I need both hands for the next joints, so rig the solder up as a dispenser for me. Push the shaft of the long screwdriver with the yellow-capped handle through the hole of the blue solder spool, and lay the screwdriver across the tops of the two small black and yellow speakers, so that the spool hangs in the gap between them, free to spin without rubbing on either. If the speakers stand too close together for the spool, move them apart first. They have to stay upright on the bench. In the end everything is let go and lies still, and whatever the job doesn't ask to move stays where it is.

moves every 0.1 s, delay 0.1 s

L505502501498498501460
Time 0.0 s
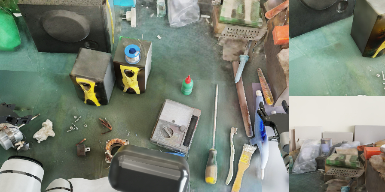C564 R596739362495527596600498506064e563732250 L405742356533582547584498445065e391714286

L509503502497497501460
L518506504495496502460e495495502
L524509505492493503466e493492506
L529510507491491505478
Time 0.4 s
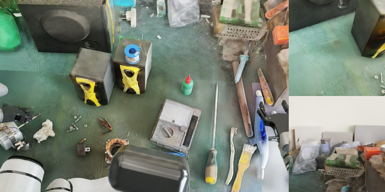C564 R596739362495527596600498506064e563732250 L413745357527586542588495453007e390713290

L533511510490490505493
L539512511489490505500e500489550
L541512512489489506500e505484557
L541511513491490507500
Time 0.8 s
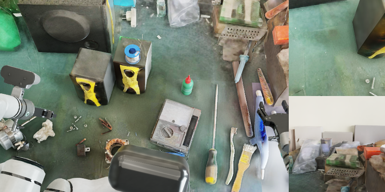C564 R596739362495527596600498506064e563732250 L426751359516594531595493470000e392711304

L542510513493490506500
L546512513495489505500
L549513513496488506500e543492548
L554514512502487507500e549492541
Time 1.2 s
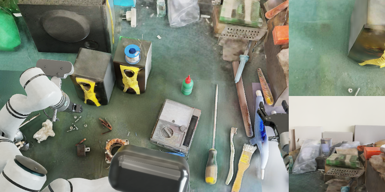C564 R596739362495527596600498506064e563732250 L443757363502597522600500490000e406709325

L556513515510487509500
L553513514518490509500
L547511513524493510500
L536510516524494510500e554502505
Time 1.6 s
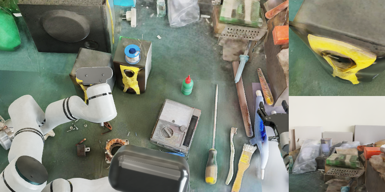C564 R596739362495527596600498506064e563732250 L463763369484591539598512512000e429709336

L531509520523494510500e551496503
L520506523519495508500
L516504519514497506500
L507502512508498504500
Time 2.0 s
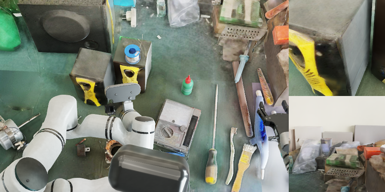C564 R596739362495527596600498506064e563732250 L473767378467571562594519529000e448709336

L506501505504500501500e509489506
L502501502e503489508
L500499502
hold
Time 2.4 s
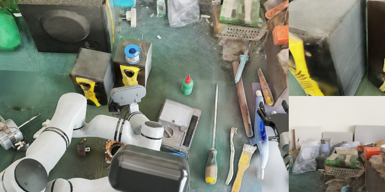C564 R596739362495527596600498506064e563732250 L474767379466568565594519529000e452708336

hold
L499501503
L498502506
L496503509
L495504509e496486511
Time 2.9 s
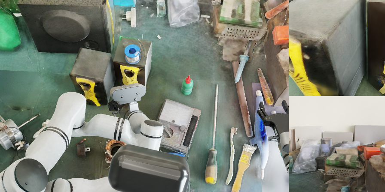C564 R596739362495527596600498506064e563732250 L474768381466568565594518529000e451707337

L493503509e495483512
L493500511
L493500508
L493501505
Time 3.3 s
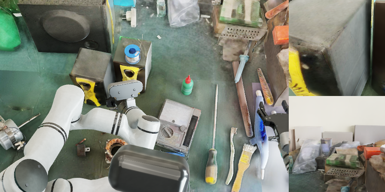C564 R596739362495527596600498506064e563732250 L471769385466568565594518530000e449703340

L493501504
L493501504e493493505
L492500505e492492506
L491499506
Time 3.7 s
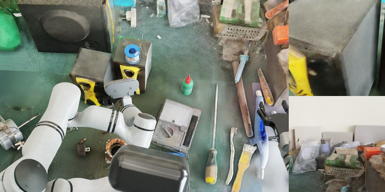C564 R596739362495527596600498506064e563732250 L469769386466568565594519529000e447702341

L486499508
L482499509
L479499510
L479499511
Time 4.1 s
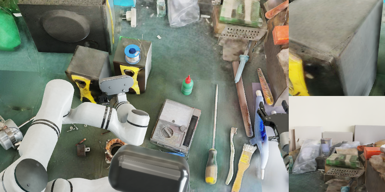C564 R596739362495527596600498506064e563732250 L465769389467569565594518529000e442700342

L479499511
L479498510
L478498510
L478499510
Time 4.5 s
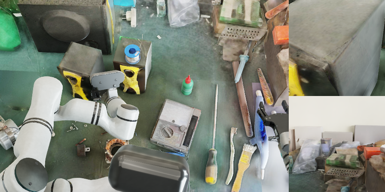C564 R596739362495527596600498506064e563732250 L458769393467569565594518528000e435698343

L481499509
L482499508
L486499506
L488499504
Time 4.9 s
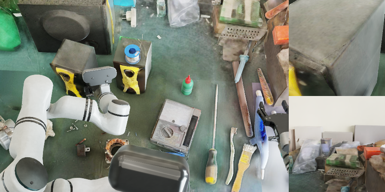C564 R596739362495527596600498506064e563732250 L453769396467569565594518529000e430697344

L493499502
L494499502
L495499501
L495499501
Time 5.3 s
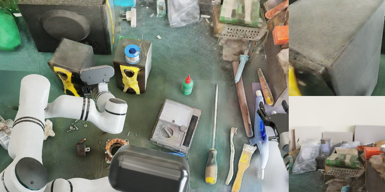C564 R596739362495527596600498506064e563732250 L452769397467569565594518529000e429697344

L495499501
L496499501
L496499501
L496499501
L501497495499500500500
L506494489498501500500
L519489477497502499500
L529486469496503497500
L540484462494504496500
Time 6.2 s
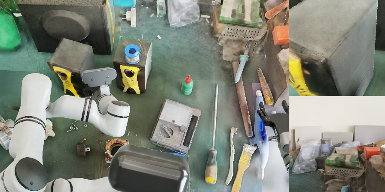C564 R596739362495527596600498506064e563732250 L455766390468571563595518527000e432696344

L544481458493504495500
L551481459491506494540
L553482461489507494540
L556482464488509492539
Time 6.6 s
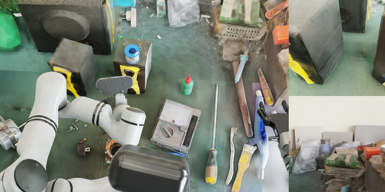C564 R596739362495527596600498506064e563732250 L476757371479581555597513518027e445694345

L557483466487509491520
L556485468486508492507e528478502
L557486467486509492500e527476501
L560488468487509491500
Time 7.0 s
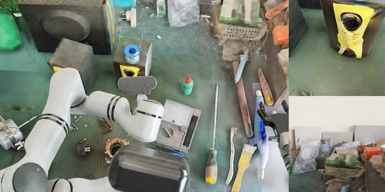C564 R596739362495527596600498506064e563732250 L498751357494592538600504505046e457689344

L559492467487509491500
L559497464486509491500
L559500464486508491500
L559503464487508491500
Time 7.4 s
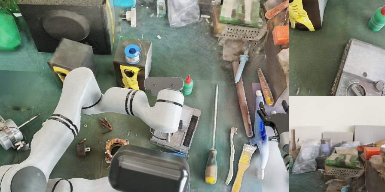C564 R596739362495527596600498506064e563732250 L519749345507597522600494495046e466685341

L558505463487508491500
L552506465488507493500
L548507469490506494500
L536506476493505495500
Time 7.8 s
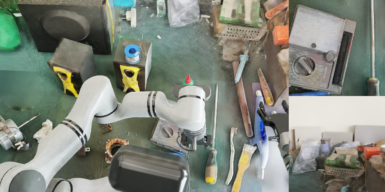C564 R596739362495527596600498506064e563732250 L541751332519598503597482487046e475685336

L525504482494504496500e509493494
L512502490497502498500e503493499
L505498498
hold
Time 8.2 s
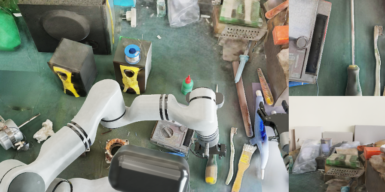C564 R596739362495527596600498506064e563732250 L549753326523597496596477484046e479683333

hold
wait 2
L502505502
L502510505
L503522509501500499500
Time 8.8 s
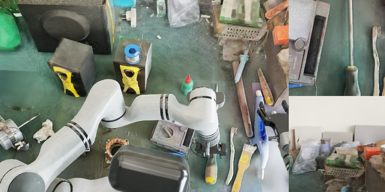C564 R596739362495527596600498506064e563732250 L550754326523597496596477484046e479684333

L504530513502499499500
L505535510e502508496
L507536507501500500500e505507493
L507527502
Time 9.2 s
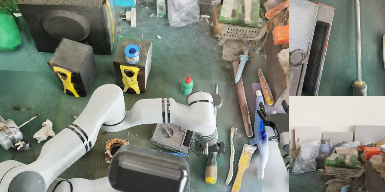C564 R596739362495527596600498506064e563732250 L552766332524597498596476484046e479687331

L505521498
L504514498
L503511499
L502506499501500500460
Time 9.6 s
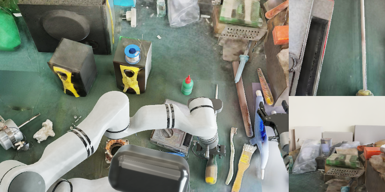C564 R596739362495527596600498506064e563732250 L554773332524597498596476484046e481689328

L501503498500500500460e501494502
L500502498500501500465e500493503
L500500500500500500476
L499500500500500500476
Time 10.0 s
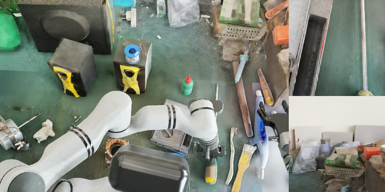C564 R596739362495527596600498506064e563732250 L554775332524597499596476484024e482688328

L499501500500500500476
L499493501
L498484502
L496468504
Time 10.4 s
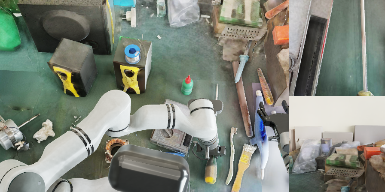C564 R596739362495527596600498506064e563732249 L553772332524597499596476484024e481686330

Re510495488 L495456505
Re513494485 L489446510501501500490
R503501498 L482441511501503501490
L467448515503507502490
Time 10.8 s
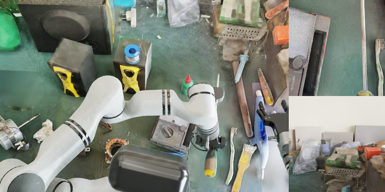C564 R596739363495527596600498506064e565731246 L550754334524597498596476482024e477678335

L455457516504511502490
R495499500e508495491 L445466518503512503490
R490499501499499500500e509494489 L443470518503512503490
R484497501499497499500 L442472517504512503490
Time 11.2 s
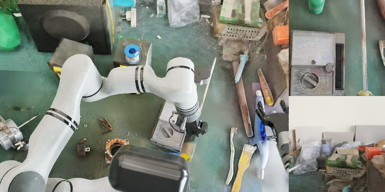C564 R594739363494527596600499506064e567730244 L531737340520598499592481465024e464670344

R478496502499496499500 L442471518504513503490
R467494504498495499500 L441473519504513503490
R461493504498494499500e503498497 L441474519504512503490
R456492506498493499500e506498499 L440477519504512503490
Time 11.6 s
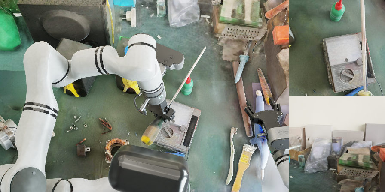C564 R583737364488529595599498513064e567730243 L508726347516599501582487445024e446664349

R458493505498493498500 L440480520504513503490
R455492506498493498500 L438483522503513503490
R453492507498493499500 L438485523503512503490
R453491508499492499500e505502515 L438488524504511504490
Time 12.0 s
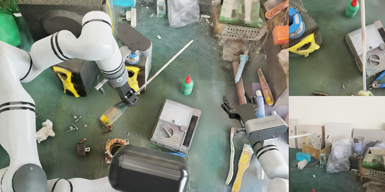C564 R565734367480533592597498522064e568730246 L484718356513599503568493427024e427660348

R453491508498493499500e509501518 L438491524504512504490
R455492508498493498500 L438494525504512503490e457491480
R454491509499492498500 L438496527504511503490e459490477
R453491509499492499500 L439497528504511503490
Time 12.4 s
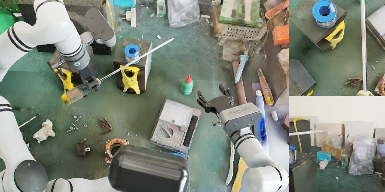C564 R543731371469537588594499533064e569731256 L456714368509599508549502413024e409658341

R452491509499493499500e504499533 L439499528503511503490
R451491509498493499500e507496535 L439500528503510503490
R454491510499492498500 L439500527504511503490
R456493510499492499500 L441499526504511503490
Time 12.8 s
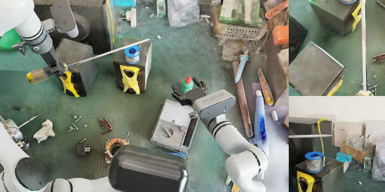C564 R526728375462539584591499541064e569731268 L435714379507599510532508405024e400657336

R456494509498493499500 L442499526504510503490
R463494508499494499500e502490532 L450499523503509503490
R467494506499495500500e509488528 L456499519503508503490
R481496506500497498500 L470499515503506502490
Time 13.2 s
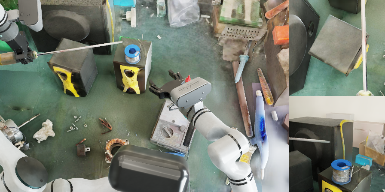C564 R509726378455542579587501550064e567729281 L413714389506599514514513402024e396656333

R486497504500497499500 L478499511502503501490
R493499502 L490499505
R497499501e507496505 L497500502
Re507496503
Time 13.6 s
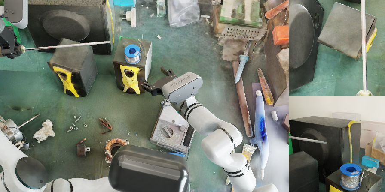C564 R505726380452542577585501552064e568727287 L405713393505599516510516402024e397655333

hold
hold
hold
R497500504
R493499507
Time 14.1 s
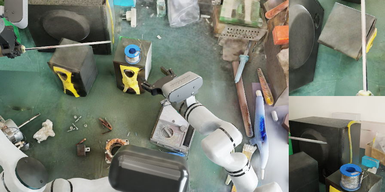C564 R505726380453542577585500552064e569725288 L406713393505598516510516402024e397655333

R486498514
R481497521e500485524
R477499527e500482529
R476502532502500498500
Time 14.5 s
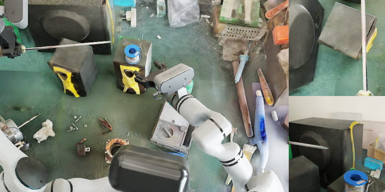C564 R498726389453543577585501552064e567722295 L406713393505598516509516402024e397655333

R478507529
R478509524e493487518
R486508519e501486516
R492504514
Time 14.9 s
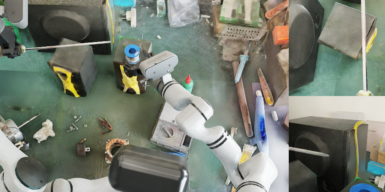C564 R490729399453543577586501552064e564717302 L406713393505599516509516402024e397655333

R495503510
R495503506
R496501503500499500460e505491507
R497500501500499500460e508490507
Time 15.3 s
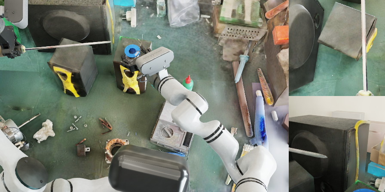C564 R488731402453542577586500552058e563715305 L406713393505599516509516402024e397655333

R501499502501500499460
R500499501501500500461
R500499501500500500460
R500499500500500500460
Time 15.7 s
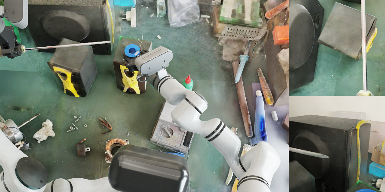C564 R488731403453542577585500552040e565713307 L406713393505599516509516402024e397655333

hold
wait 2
R500492500498502504490
R500485500495504507490
R498482501491507514490
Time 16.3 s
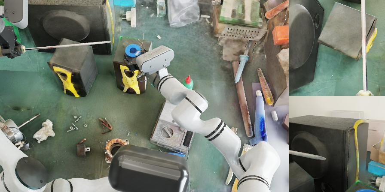C564 R489730403454543577587504550040e565713307 L406713393505599516509516402024e397655333

R496483500488509520490
R496488500484512524490e495498503 L501500500
R495489499481513527490e495497504 L501501500
R497489501482513527490 L502502500
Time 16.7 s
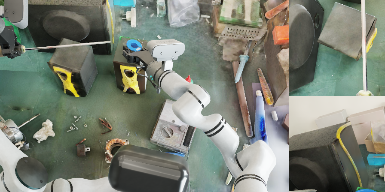C564 R488725403452544576586541531040e562712308 L406713393505598516509516402024e397655333

R498491501481514528490 L502503500
R495494499480514528490 L504505500
R495494500481514528490e495499501 L505505500
R495495500481513528490e499498502 L505506500499500500490
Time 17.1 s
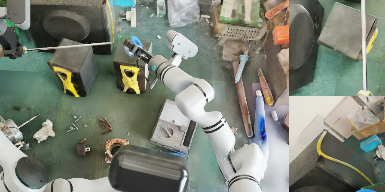C564 R488722404450544574563577496040e557714308 L406715393505599516509516402024e397656333

R499494502482513527490 L505507501
R498494502483513525490 L505506501
R495496499483512524490 L504505500
R496496499487509519490e502498501 L503505500
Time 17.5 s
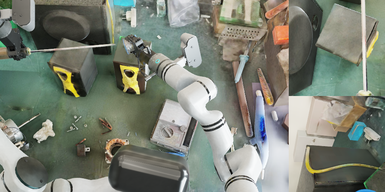C564 R488720404448543573525590465040e554715307 L408717394504599516509515402024e397657334

R497497500491506514490e509496503 L503504500
R501497502496503506490 L502502500
R502498502
R499497500
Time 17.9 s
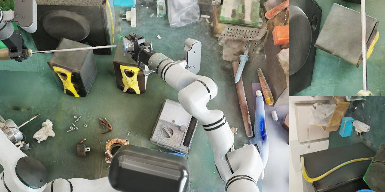C564 R487719404446543573507588453040e555714308 L409718394504599516509515402024e397658334

R500497501
R500497501
R500497501
R499497501
R499497501
R500497501
R500498501
R500498501
R500498501
R500498501
R500498501
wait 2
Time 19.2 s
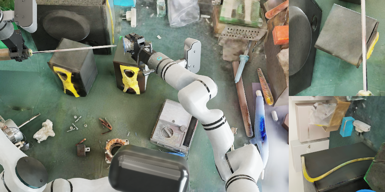C564 R487719404446543573506588453040e555714308 L409718394505599516509515402024e397658334

hold
R498499499
R496499498
R491499497
R487499496500500501490e506494505
R483500495e507492506
R485498498
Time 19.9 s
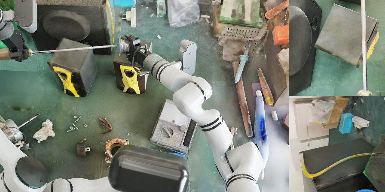C564 R483719403446542573505588452040e555713309 L409718394505599516509515402024e397658334

R484498499 L505500501
R481500497 L509500501
R481501496e500491508 L520500503
R481502496e502489509 L529500504
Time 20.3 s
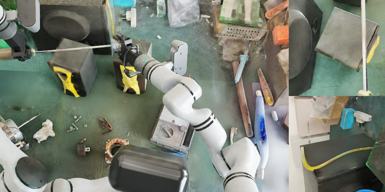C564 R476719402446542573504588453040e553711310 L412719394505599516510515402024e398658335

R485500499 L541500505
R484500499 L547500505
R481502497 L552500506
R481502496e497489508 L552500507
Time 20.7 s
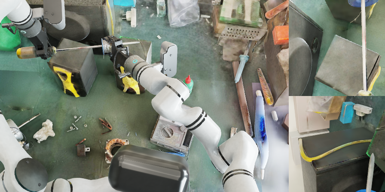C564 R469719402446542573505588453040e551708313 L432719396505599516511515402024e407659340

R485501497e502486509 L544500506
R491499500 L537500504
R495500501 L523500503
R494501499 L514500502
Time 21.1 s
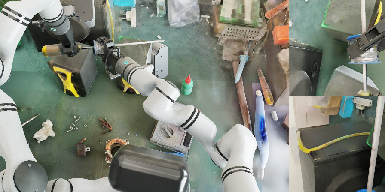C564 R464720401446542573505588453040e550705315 L448719398505599516509515402024e416659345

R496500499e504490506 L504500501
Re506490506
R502498502
hold
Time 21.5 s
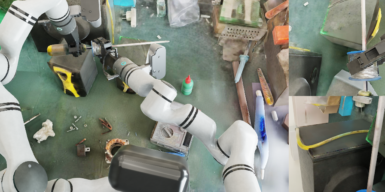C564 R463720401446542573505588453040e551703316 L449719398505599516509515402024e418659346

hold
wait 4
R500501499501501500525
R500501499500501500525
R499503498499500500521e506492504
